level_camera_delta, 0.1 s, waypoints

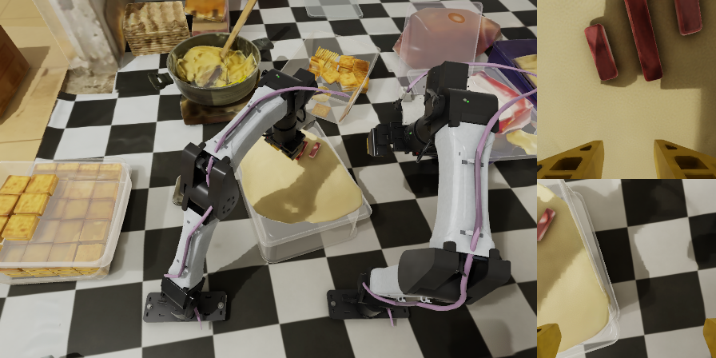R 302 535 452, -1 89 46, 100 -1 3, 94. L 54 648 530, 7 99 15, 76 4 -65, 32. Camera 842, 1 83 56, 100 -2 0

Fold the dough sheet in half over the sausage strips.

R500500500500500500501 L493480463502530503499
